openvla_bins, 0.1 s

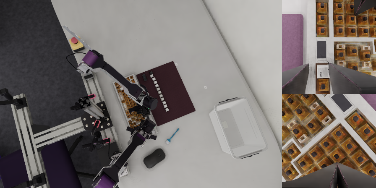R 10 209 1150, 8 -1 100, 95 30 -7, 0. L 31 105 1152, 23 51 83, -92 38 2, 24. Camera 1201, 0 -24 -97

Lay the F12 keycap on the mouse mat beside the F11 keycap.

128 128 128 128 128 128 0 128 128 128 128 128 128 68
